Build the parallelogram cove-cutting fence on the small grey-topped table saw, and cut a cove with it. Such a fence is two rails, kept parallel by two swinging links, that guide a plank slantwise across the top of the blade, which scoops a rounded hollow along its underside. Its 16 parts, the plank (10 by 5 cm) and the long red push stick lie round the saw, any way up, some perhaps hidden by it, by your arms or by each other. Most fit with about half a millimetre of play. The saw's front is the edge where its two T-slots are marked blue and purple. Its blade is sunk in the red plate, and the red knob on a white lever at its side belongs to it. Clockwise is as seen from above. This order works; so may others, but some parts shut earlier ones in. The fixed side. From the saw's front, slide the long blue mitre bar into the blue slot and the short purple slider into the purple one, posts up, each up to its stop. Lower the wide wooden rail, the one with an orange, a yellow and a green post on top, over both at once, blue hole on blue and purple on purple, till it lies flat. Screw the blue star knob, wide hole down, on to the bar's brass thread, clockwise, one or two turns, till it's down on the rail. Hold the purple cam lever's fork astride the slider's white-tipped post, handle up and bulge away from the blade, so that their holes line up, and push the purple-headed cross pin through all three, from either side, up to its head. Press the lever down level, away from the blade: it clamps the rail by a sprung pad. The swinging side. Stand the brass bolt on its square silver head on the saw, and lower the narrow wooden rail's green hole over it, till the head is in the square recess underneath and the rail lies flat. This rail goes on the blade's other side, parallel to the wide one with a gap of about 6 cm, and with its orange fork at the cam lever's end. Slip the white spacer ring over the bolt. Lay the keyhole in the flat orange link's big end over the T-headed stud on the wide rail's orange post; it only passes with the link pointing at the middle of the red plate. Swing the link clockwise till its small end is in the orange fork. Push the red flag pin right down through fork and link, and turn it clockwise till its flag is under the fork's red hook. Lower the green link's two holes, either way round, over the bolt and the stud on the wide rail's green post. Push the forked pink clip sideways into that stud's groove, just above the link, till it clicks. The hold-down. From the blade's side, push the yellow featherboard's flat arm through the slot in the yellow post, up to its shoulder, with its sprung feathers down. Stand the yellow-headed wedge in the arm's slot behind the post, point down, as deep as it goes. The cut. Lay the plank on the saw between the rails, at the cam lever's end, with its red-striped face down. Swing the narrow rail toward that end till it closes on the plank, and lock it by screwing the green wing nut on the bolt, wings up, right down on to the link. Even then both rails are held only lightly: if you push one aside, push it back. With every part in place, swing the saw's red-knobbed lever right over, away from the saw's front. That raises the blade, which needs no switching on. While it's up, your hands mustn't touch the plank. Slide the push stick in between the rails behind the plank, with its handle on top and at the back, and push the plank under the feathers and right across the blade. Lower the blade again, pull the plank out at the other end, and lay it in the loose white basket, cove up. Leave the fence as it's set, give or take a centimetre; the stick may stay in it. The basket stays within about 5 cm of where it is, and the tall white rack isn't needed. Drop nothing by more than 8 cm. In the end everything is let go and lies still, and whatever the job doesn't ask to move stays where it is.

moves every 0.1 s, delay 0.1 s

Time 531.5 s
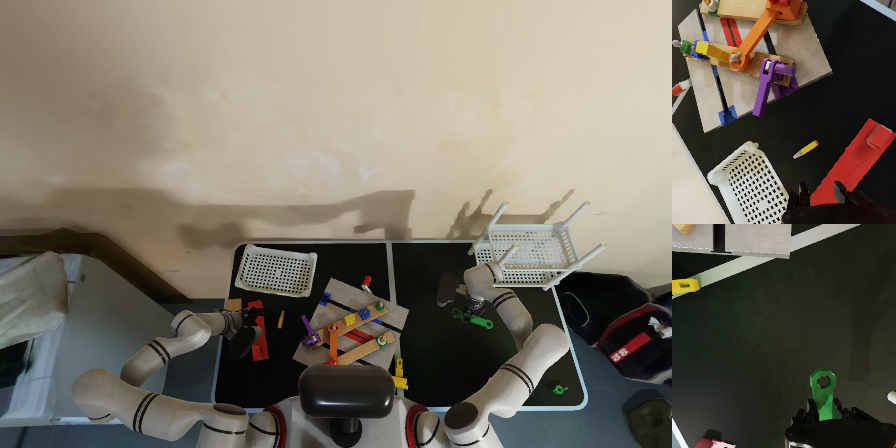C559 R606807343512599497534499594021e613713297 L440797336530590533438544435034e386703269

R470482501500512501490
R468484501500511501490
R467485501500511501490
R467485500499511501490
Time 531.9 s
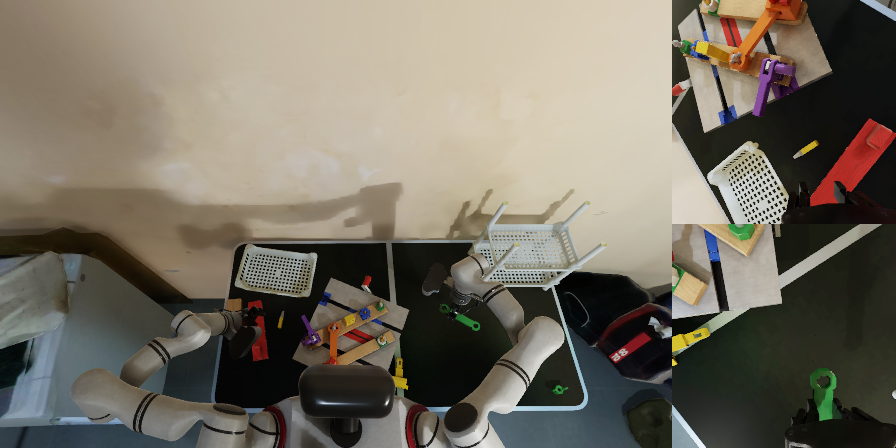C559 R594800343510599495552499586021e609711301 L440797336530590533438544435034e386703269

R467485500499510501490
R466486501499510501490
R466486501500511500490
R466487501500511500490
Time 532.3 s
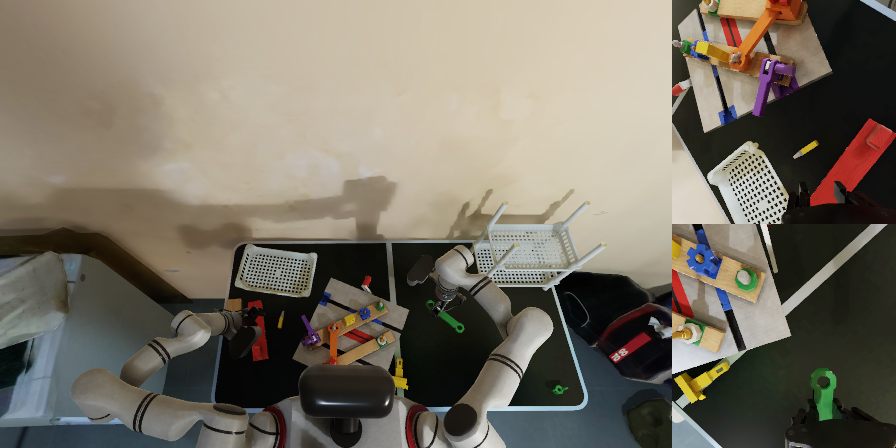C559 R581794343509599493566500575021e604710307 L440797336530590533438544435034e386703269

R466487500499510501490
R466488500499512501490
R466489500499512500490
R465490500499512500490e476503513
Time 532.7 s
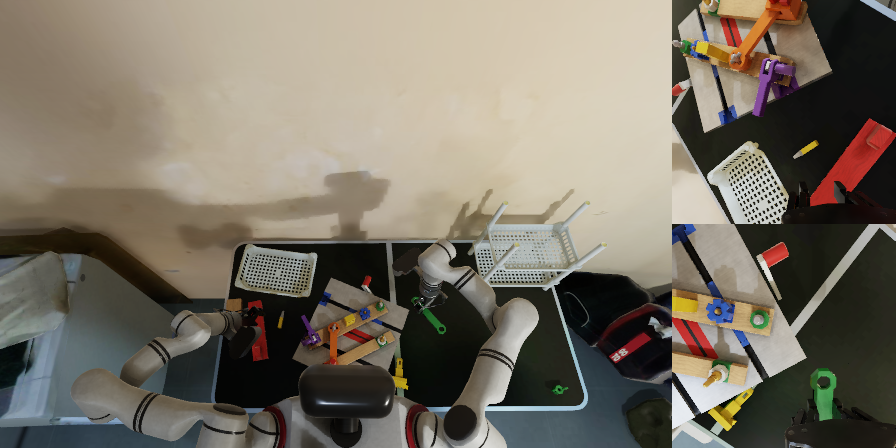C559 R568790343507599491579500562021e596709312 L440797336530590533438544435034e386703269

R464491500499513500490e475503512
R465493500498514500490
R465493500498514500490
R466495500498516500490
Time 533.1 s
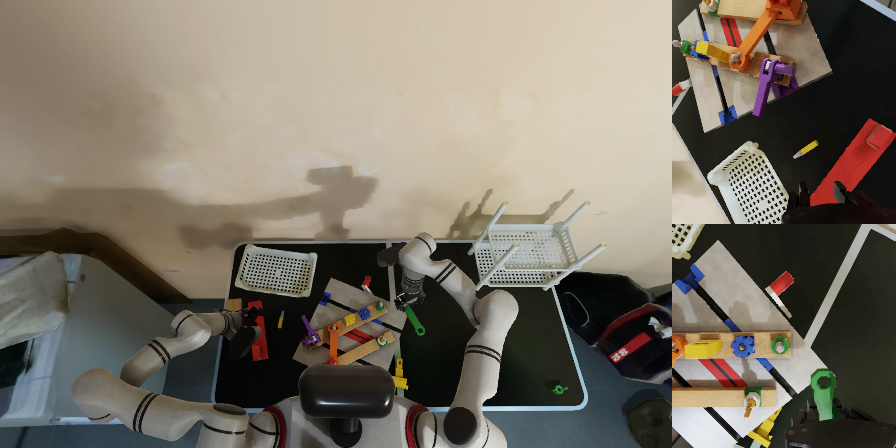C559 R554786343505599488590501544021e586709316 L440797336530590533438544435034e386703269

R467498499498516500490
R480499499499509500490
R483502499499510500490
R483504500498515499490
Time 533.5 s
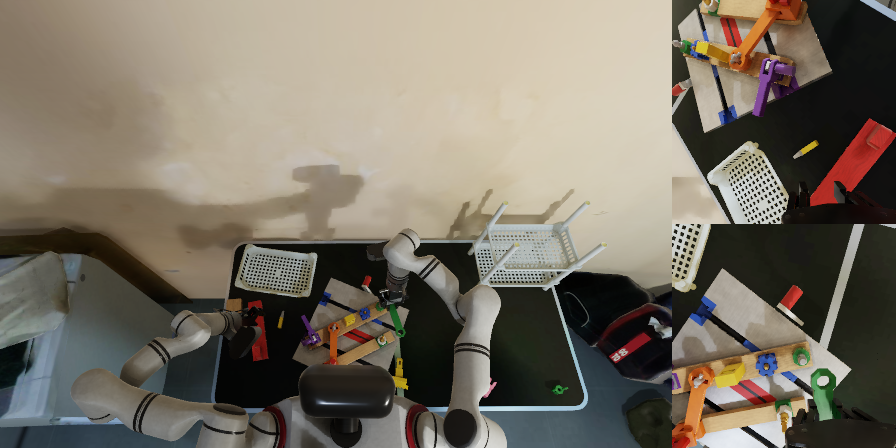C559 R544786343503599485597501525021e578709319 L440797336530590533438544435034e386703269

R486503500499509500490
R491506500499509500490
R493509500499513499490
R494510499499512499490
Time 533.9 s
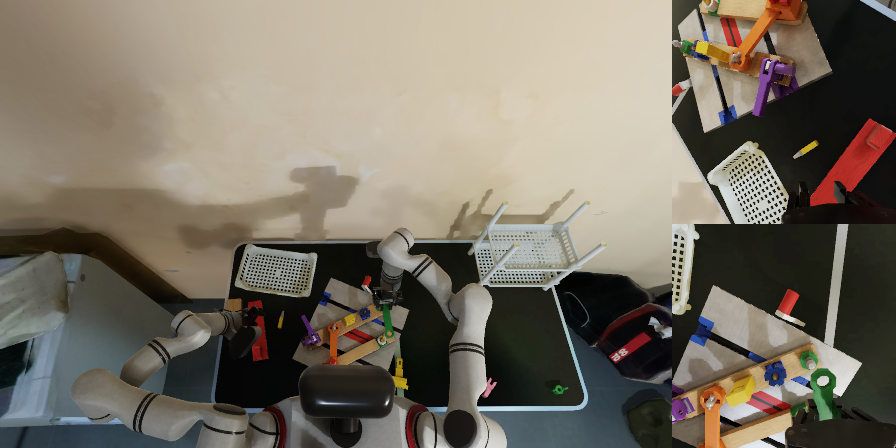C559 R539788343501599483600500507021e574710319 L440797336530590533438544435034e386703269

R496508499499505500490
R499508500
R500508500
R500508499
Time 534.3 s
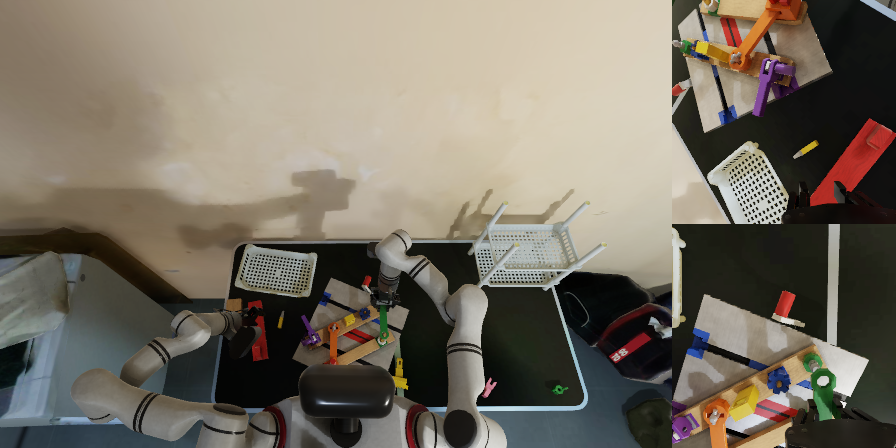C559 R538791343500598483600500500021e573712319 L440797336530590533438544435034e386703269

R501508499500501500490
R501506499
R500503500
hold
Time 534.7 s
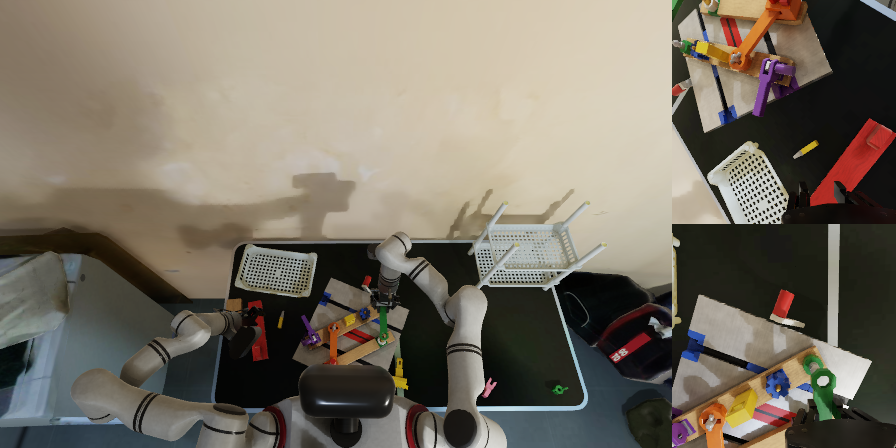C559 R538794342500598483600500499021e573713319 L440797336530590533438544435034e386703269

hold
hold
hold
R500503500
R499506499
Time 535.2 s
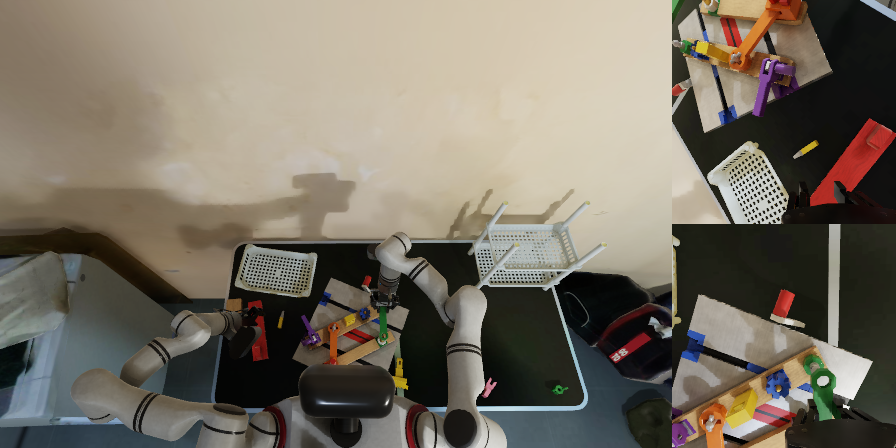C559 R538794343500598483600500499021e573713319 L440797336530590533438544435034e386703269

R500505499
R500506499
R500507499
R501508499
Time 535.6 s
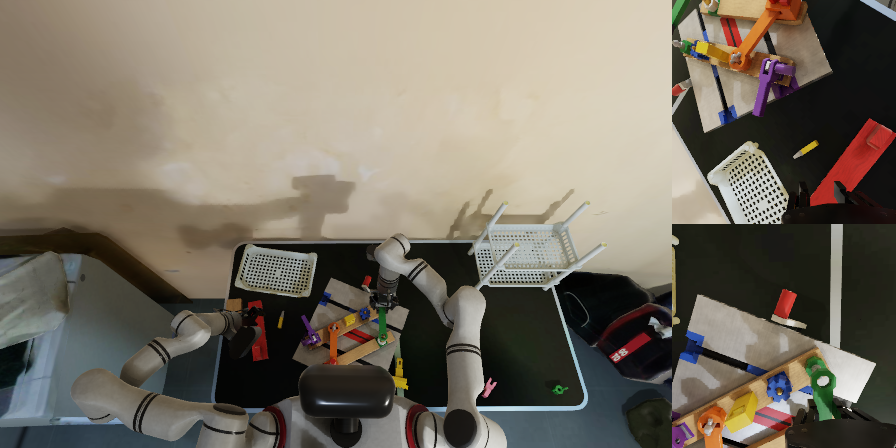C559 R537796343500599483600500500021e572714319 L440797336530590533438544435034e386703269

R501506499
R501506499
R500507499
R501506500
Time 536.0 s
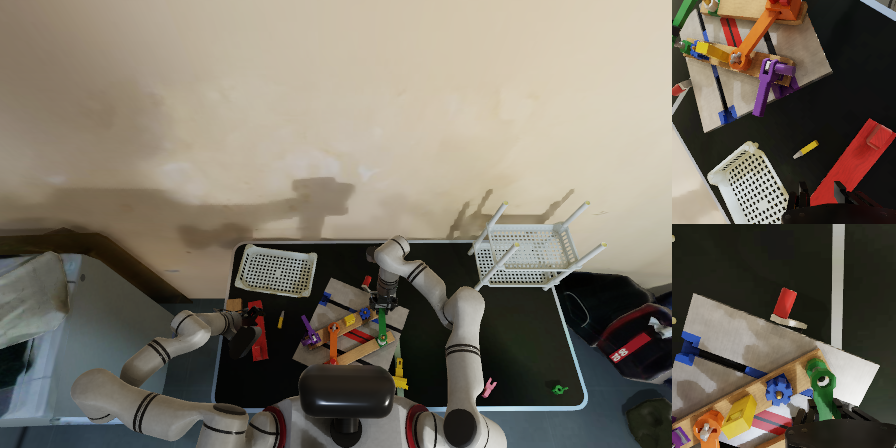C559 R538798342500599483600500500021e572716318 L440797336530590533438544435034e386703269

R501506500
R501507499
R500508499
R500508500
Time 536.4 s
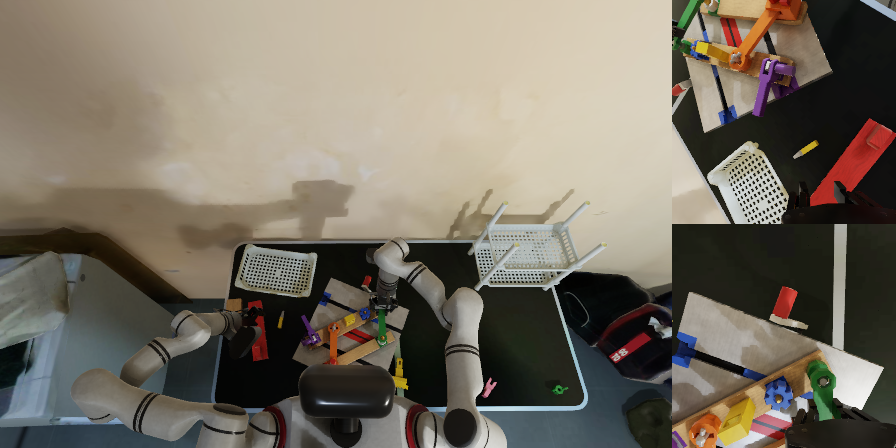C559 R538801342500598483600500500021e572717318 L440797336530590533438544435034e386703269

R501507500
R501506500
R501505500
R501505500
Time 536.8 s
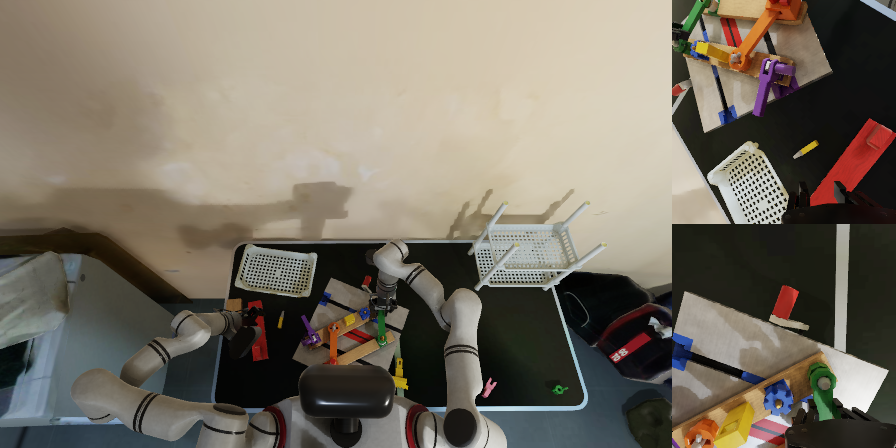C559 R538803342500598483600500500021e571718318 L440797336530590533438544435034e386703269

R501504500
R501504500
R501502500
R501502500
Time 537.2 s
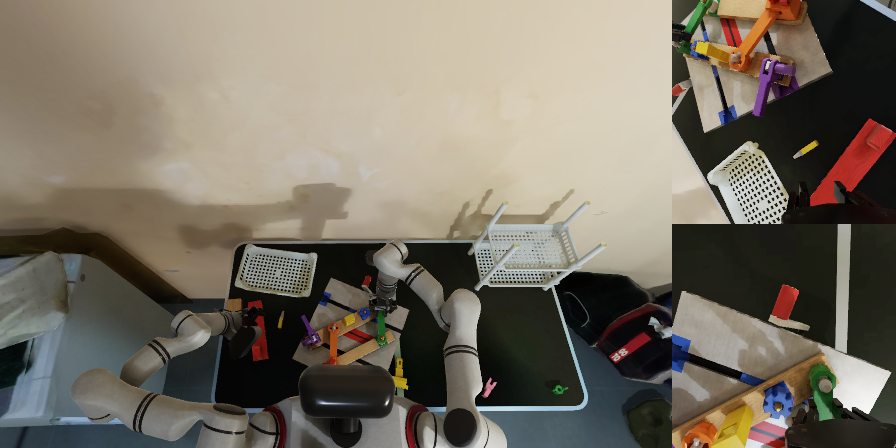C559 R538804342500598483600500500021e571719318 L440797336530590533438544435034e386703269

R500500500
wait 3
R500500500500500500514
R500500500500500500510
R500500500500500500508
hold
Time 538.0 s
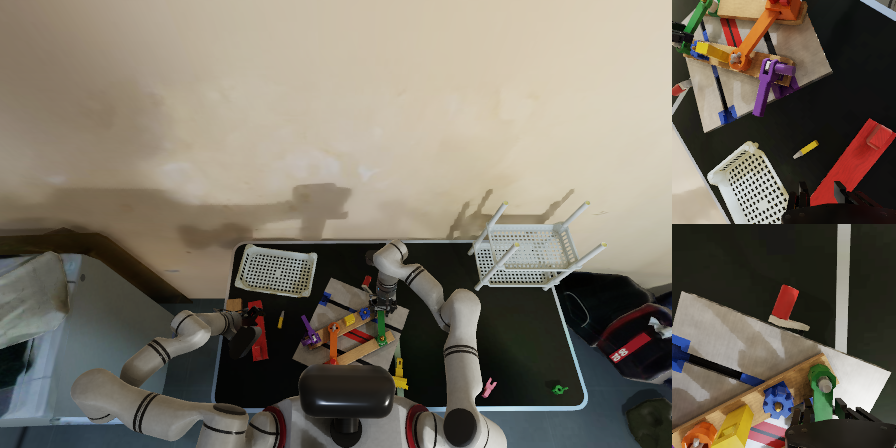C559 R538804342500598483600500500030e571718318 L440797336530590533438544435034e386703269

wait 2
R500491502
R500481503
R500477504
R501479504
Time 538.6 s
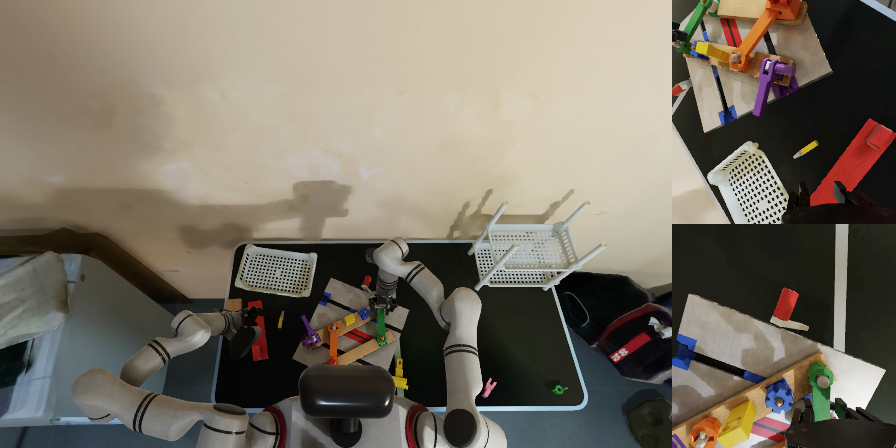C559 R537800343500598482600500500030e571716318 L440797336530590533438544435034e386703269

R501487502
R501495501
hold
hold
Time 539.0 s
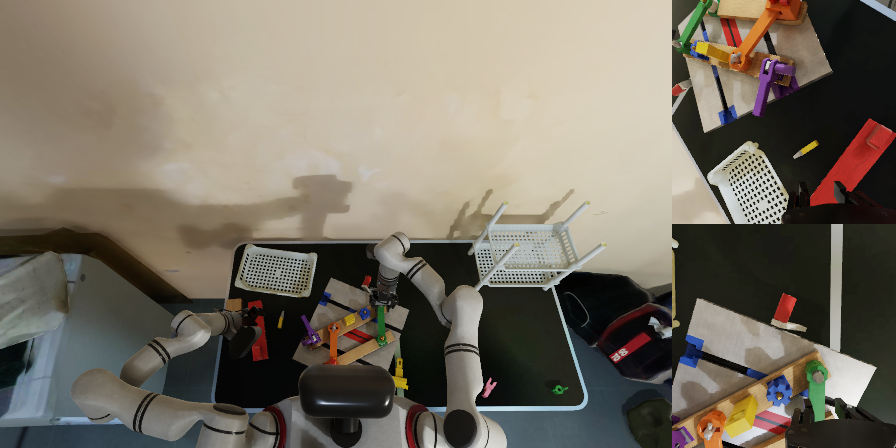C559 R538796344500598483600500499030e572714319 L440797336530590533438544435034e386703269

hold
R503489498501503500500
R505478496501506499500
R516479490502508498500
R525485484502508498500
R532492480501508499500
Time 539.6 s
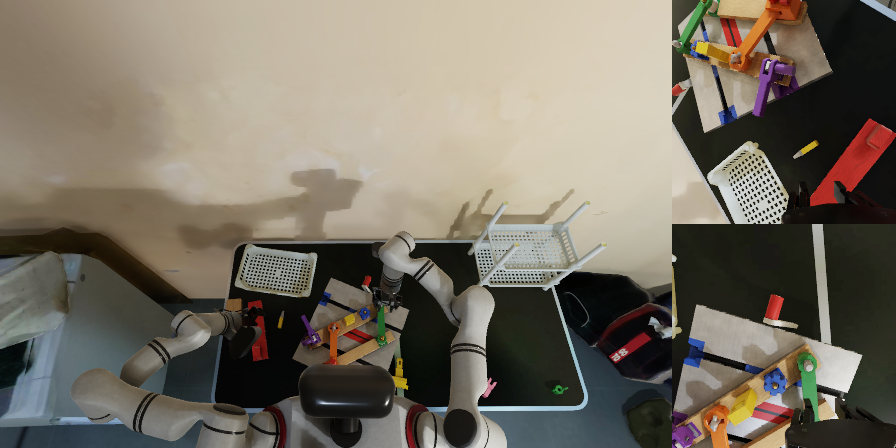C559 R541789341500599485600499491030e578712318 L440797336530590533438544435034e386703269

R532496480502508499500
R532500479502507499500
R532501479501506499500
R532502479501505499500
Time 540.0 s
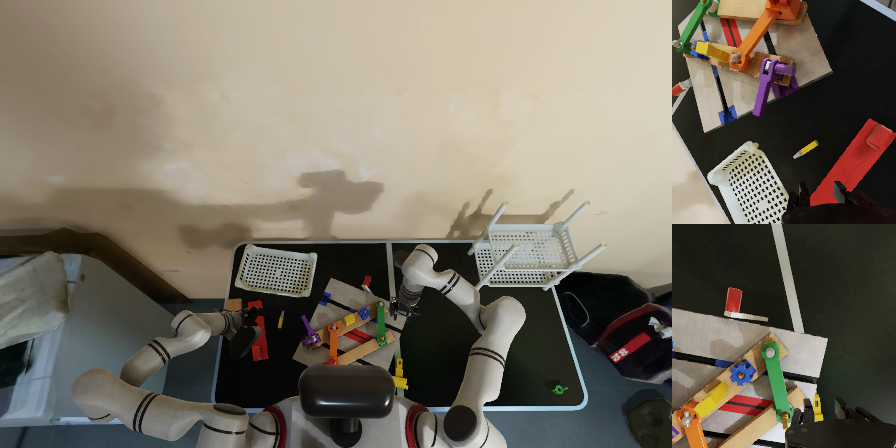C559 R553788333499599488598498481030e593713312 L440797336530590533438544435034e386703269

R531503479501505499500
R531505478501506499500
R530505479501506499500
R530506479501505499500
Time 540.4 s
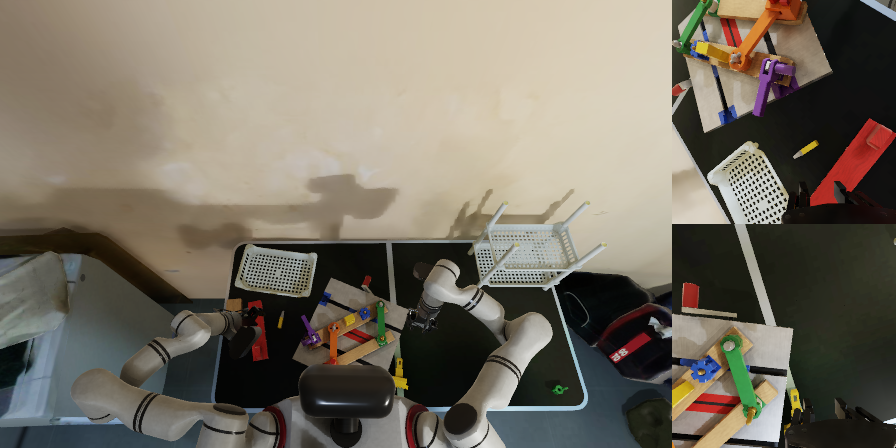C559 R565789325500599489596497474030e606714304 L440797336530590533438544435034e386703269

R529506479501505500500
R530507479501505500495
R530507479501505499495
R530508479501505499500
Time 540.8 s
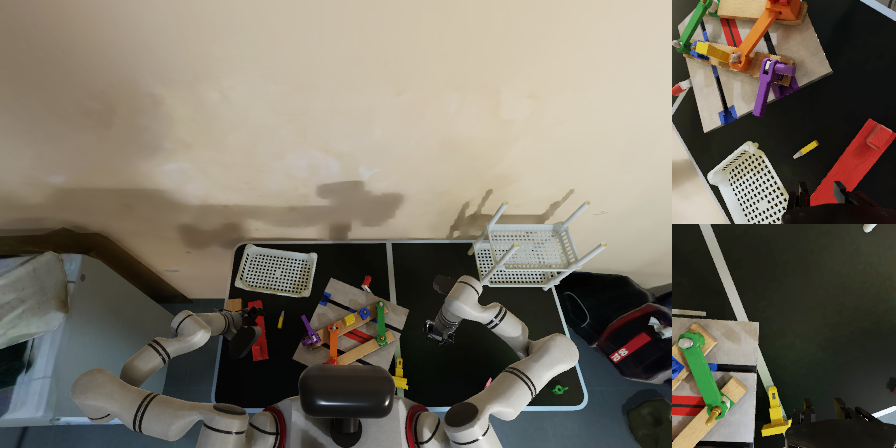C559 R576791317500600491595497468027e616714292 L440797336530590533438544435034e386703269

R529509479501505499500
R530509479501506499500
R529509479501505500500
R530510479501505499500
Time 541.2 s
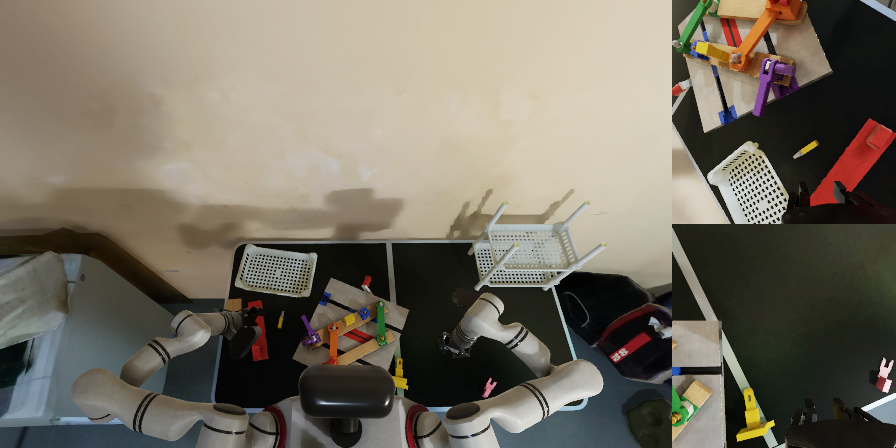C559 R587795310499600493592498462026e624713279 L440797336530590533438544435034e386703269

R529511478501506499500
R529511478501506499500
R529512478500505499500
R528513479501505500500e502500463
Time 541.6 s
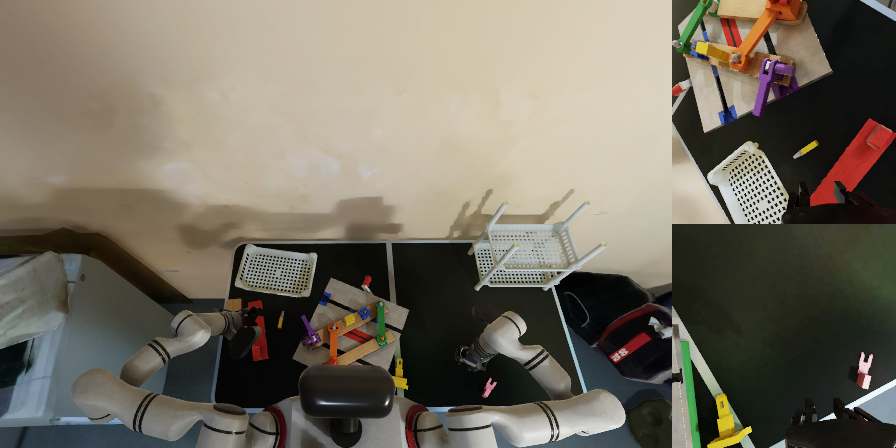C559 R598798303500600494590498456026e628712265 L440797336530590533438544435034e386703269

R528513479501506500500e500501463
R527515477501507499500
R525516479501507500500
R525518480501508500500
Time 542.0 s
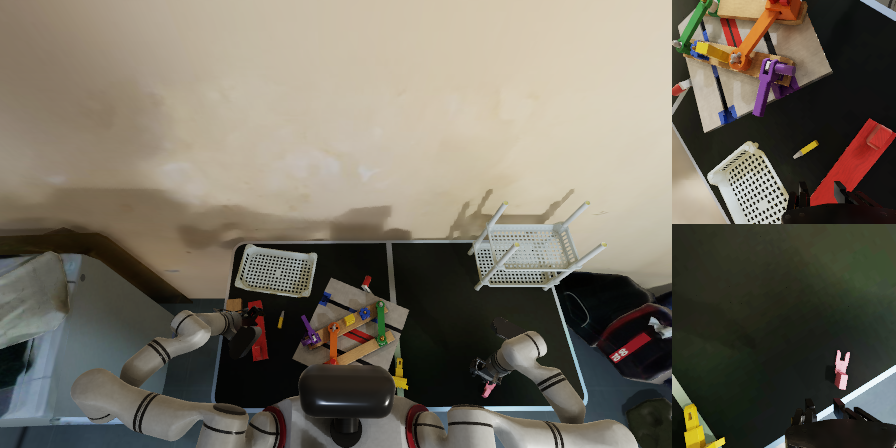C559 R610804295500600496586498450026e628711250 L440797336530590533438544435034e386703269

R524518482501508500500
R514512488501505500500
R510512492501505500500
R508514494502505500500
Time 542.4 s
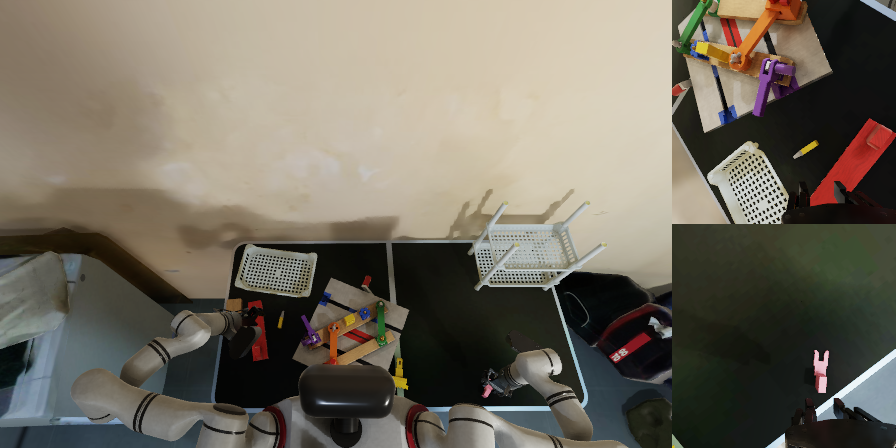C559 R618810289500600497582499442026e626712242 L440797336530590533438544435034e386703269

R509514491501505500500
R506512493501504500500
R504507496501503500500
R501507498
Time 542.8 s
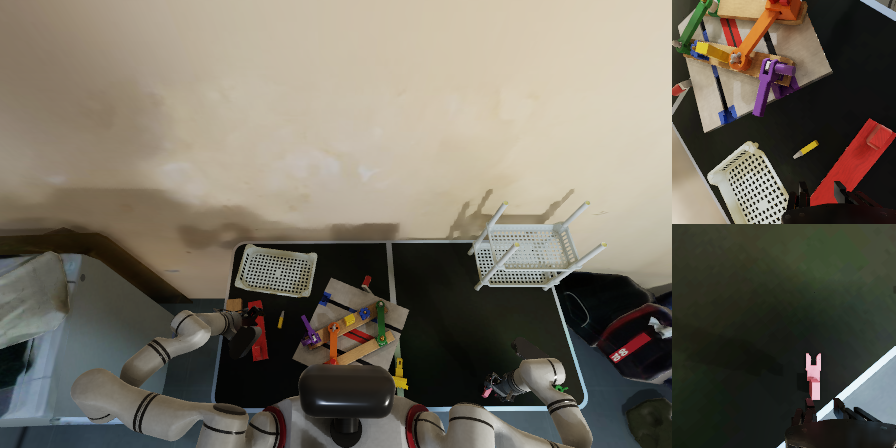C559 R621815287500600499578500438026e625714238 L440797336530590533438544435034e386703269

R501507499
R500508499500501500500
R500508501
R499508501500502500500
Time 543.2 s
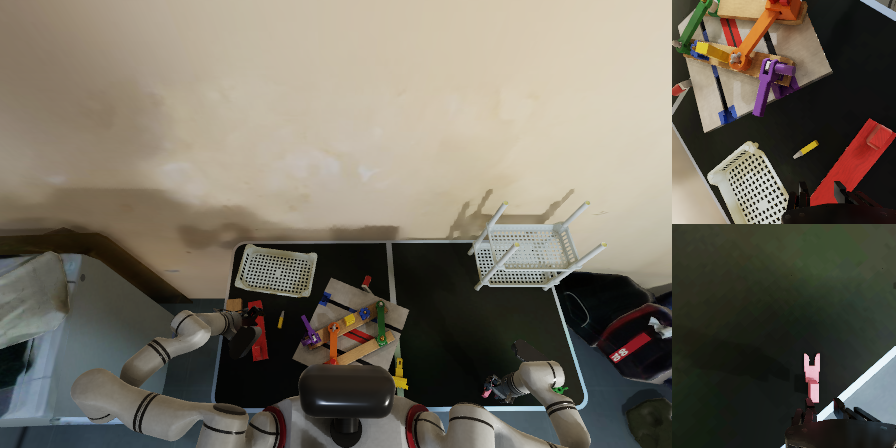C559 R622818286500600499577500436026e625716238 L440797336530590533438544435034e386703269

R500507501
R500505501
R500502501
hold
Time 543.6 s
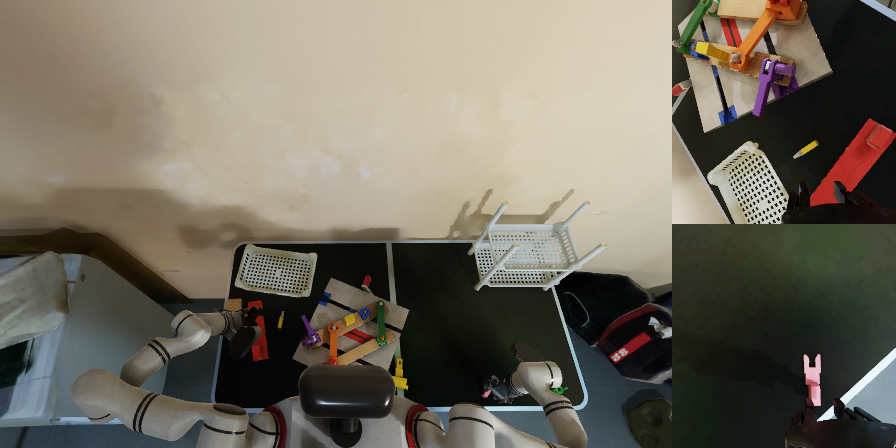C559 R622820286500600499576500435026e624718238 L440797336530590533438544435034e386703269

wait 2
R499507501
R498514501501500500500
R498511500
R499509500
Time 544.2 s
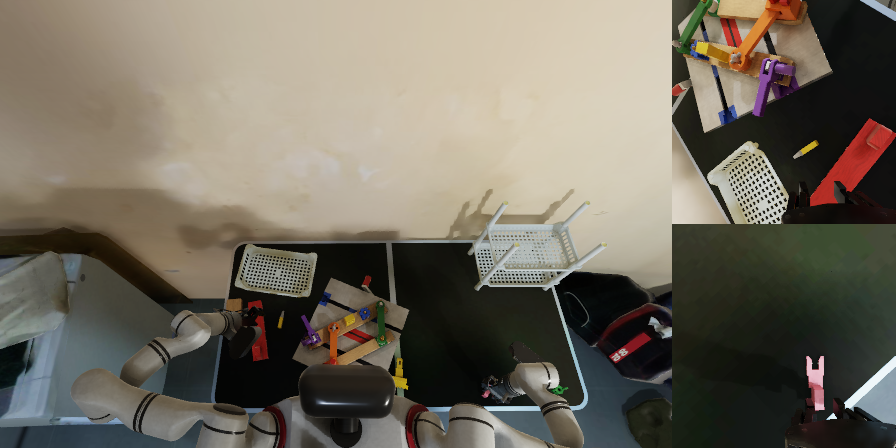C559 R622823287500600500576500435026e624720238 L440797336530590533438544435034e386703269

R500510499
R499510500
R500507501
R500506501
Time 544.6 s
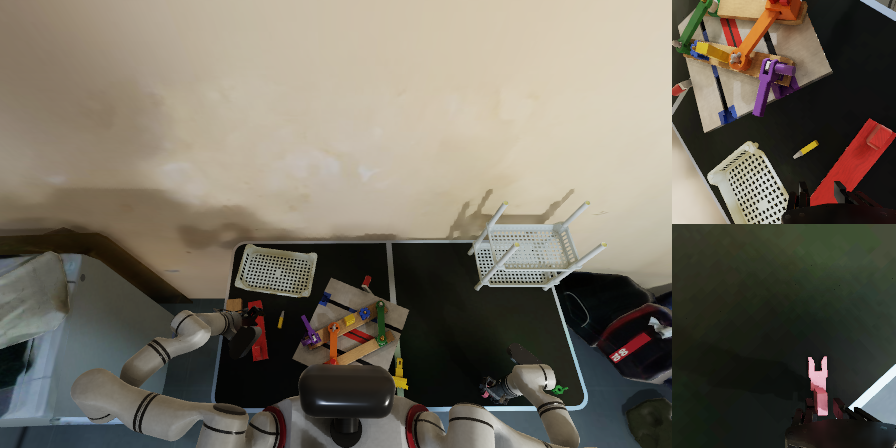C559 R621826286500600500576500435026e623722238 L440797336530590533438544435034e386703269

R500507500
R499507500
R500507500
R500505500500500500474
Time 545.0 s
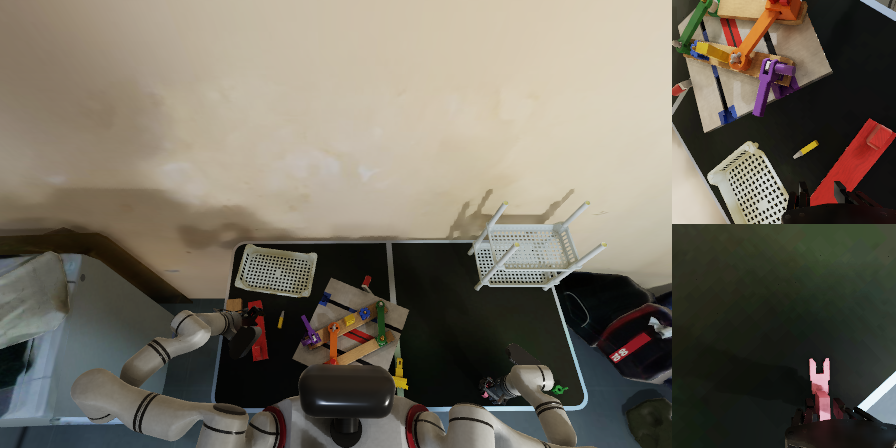C559 R622829286500600500576500435026e623724239 L440797336530590533438544435034e386703269

R500502500500500500474
R499500500500500500485
R500500500500500500489
R500500500500500500489
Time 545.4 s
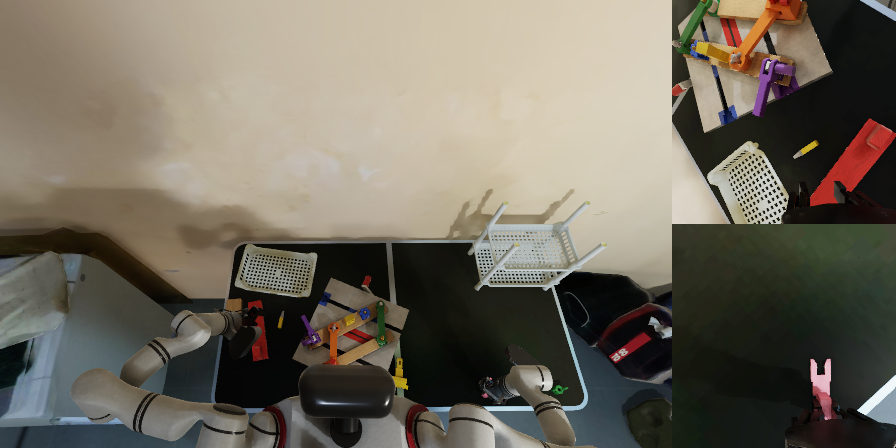C559 R622830286500600500576500435011e622724239 L440797336530590533438544435034e386703269

R499500500500500500489
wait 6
R500489500
R500477500
R498470502500496500490
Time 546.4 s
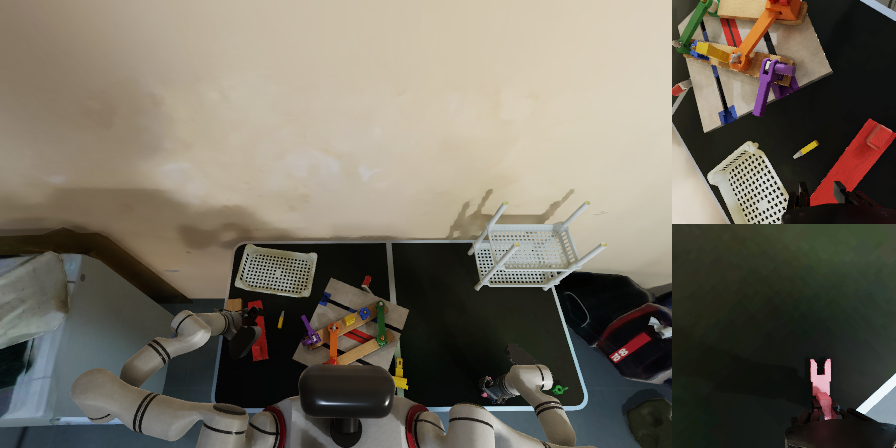C559 R621827287499600501576501435011e623723239 L440797336530590533438544435034e386703269

R493469503500492500490
R486472508500491499490
R482476510499491499490
R478479514500491500490
